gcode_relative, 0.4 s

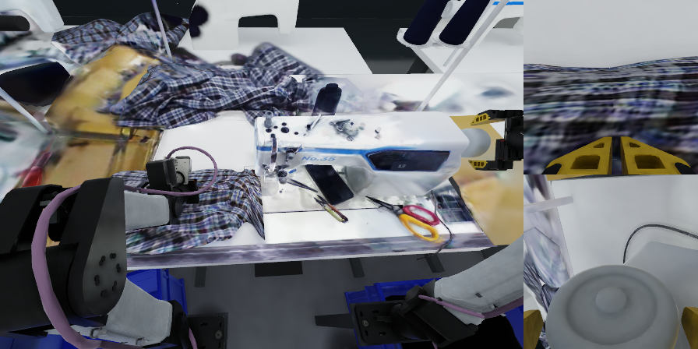R 380 -528 189, 60 11 -79, -80 4 -60, 94. L 382 277 21, 71 -1 -71, -1 -100 0, 5. Camera 20 83 596, 56 -5 -82, -6 -100 3

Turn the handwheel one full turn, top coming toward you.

T1 G91 G1 X8.4 Y0.7 Z-5.7 A-0.1 B7.3 C0.5 S94.0
T2 G91 G1 X0.0 Y0.0 Z0.0 A0.0 B0.0 C0.0 S4.7
